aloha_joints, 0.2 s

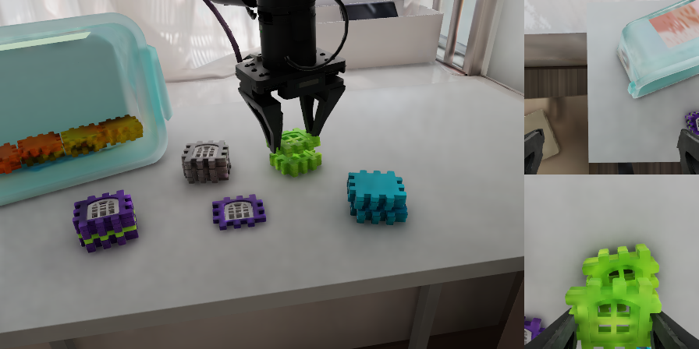R joints 38 125 94 -59 3 20, 327 -63 46, 3 -5 -100, 32 -95 6, 45. L joints 14 74 90 -79 5 11, 272 363 313, 47 3 -88, 3 -100 -1, 90. Camera -101 6 251, 86 -6 -51, -9 -99 -4
[0.238, 1.291, 1.571, -1.374, 0.085, 0.191, 1.00, 0.667, 2.184, 1.635, -1.029, 0.057, 0.347, 0.50]

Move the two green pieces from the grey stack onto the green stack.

[0.238, 1.291, 1.571, -1.374, 0.085, 0.191, 1.00, 0.639, 2.125, 1.571, -0.944, 0.026, 0.208, 0.39]
